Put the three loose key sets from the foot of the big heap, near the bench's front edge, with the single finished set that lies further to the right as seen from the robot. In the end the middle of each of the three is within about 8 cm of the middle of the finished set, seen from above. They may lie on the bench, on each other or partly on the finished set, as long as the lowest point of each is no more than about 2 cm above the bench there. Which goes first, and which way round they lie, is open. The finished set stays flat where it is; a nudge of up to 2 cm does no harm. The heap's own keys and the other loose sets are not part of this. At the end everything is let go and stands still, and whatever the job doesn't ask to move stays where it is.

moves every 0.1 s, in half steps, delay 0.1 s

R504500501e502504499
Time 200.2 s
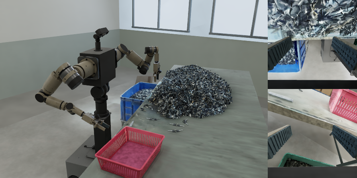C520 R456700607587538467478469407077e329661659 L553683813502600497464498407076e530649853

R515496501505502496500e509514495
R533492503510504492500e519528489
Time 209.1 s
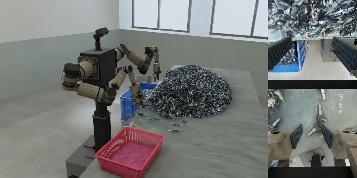C520 R513692671528594482434505425039e457651643 L553683813502600497464498407076e530649853

R498500488
R499500490
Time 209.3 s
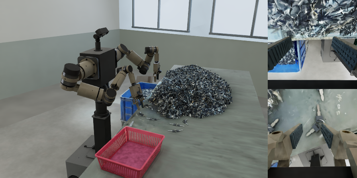C520 R513692670528594482434505425039e457651643 L553683813502600497464498407076e530649853

R497500491501498502500
R498500494
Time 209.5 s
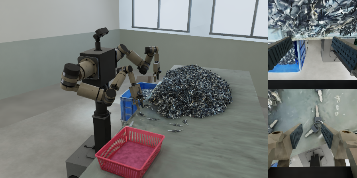C520 R512692669527595483435505425039e457651642 L553683813502600497464498407076e530649853

R500498494
R500498494
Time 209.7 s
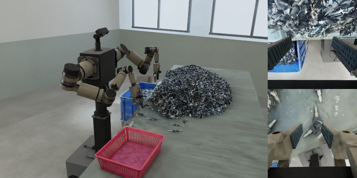C520 R512692668527595483435505424039e457652641 L553683813502600497464498407076e530649853

R498498494498498501500
R498498494
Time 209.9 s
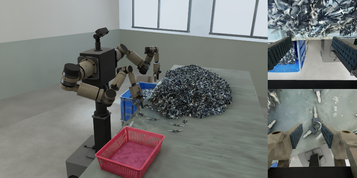C520 R512691667527595482435504424039e457652641 L553683813502600497464498407076e530649853

R499498496
R499498496
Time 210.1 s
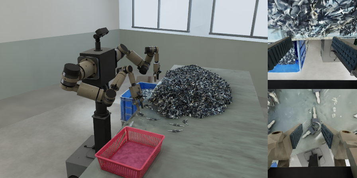C520 R512691667527595482435504424039e457651640 L553683813502600497464498407076e530649853

R501500496
R501500496501498502500
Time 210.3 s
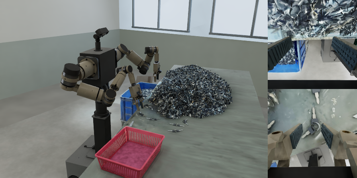C520 R512691666527595482435504424039e457651640 L553683813502600497464498407076e530649853

R498498494
R498498494e496508506
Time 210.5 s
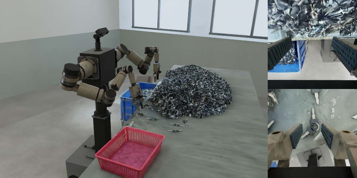C520 R512691666526595483436504423039e457652640 L553683813502600497464498407076e530649853

R499498496e496508508
R499500498
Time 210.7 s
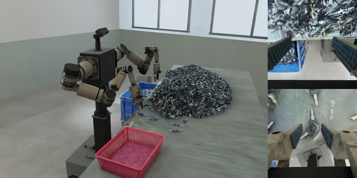C520 R512691665526595483436504423039e457652640 L553683813502600497464498407076e530649853

R499500496
R499498496
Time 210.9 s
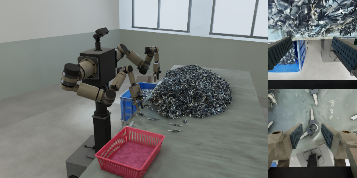C520 R512691665526595483436504423039e457652640 L553683813502600497464498407076e530649853

R499498496
R499500496501498502500
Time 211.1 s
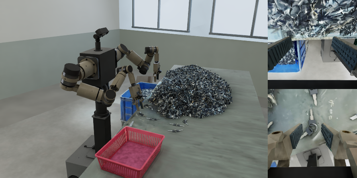C520 R511690664526595483436504423039e457652640 L553683813502600497464498407076e530649853

hold
hold
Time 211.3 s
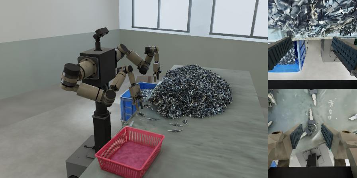C520 R511690664525595483436503423039e457652640 L553683813502600497464498407076e530649853

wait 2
R506506498
R511514494
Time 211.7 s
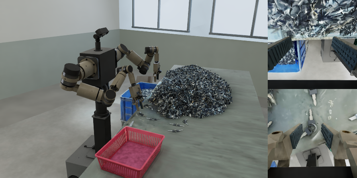C520 R512691664526595483436504423039e457653639 L553683813502600497464498407076e530649853

R508518493
R506520494
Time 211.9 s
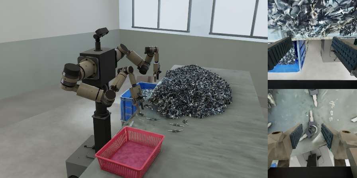C520 R513693663526595483436504423039e456653639 L553683813502600497464498407076e530649853

R505520496
R501520497500498500500
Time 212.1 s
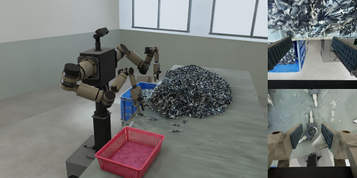C520 R514695663526595483436504423039e456654638 L553683813502600497464498407076e530649853

R501520497
R502520499
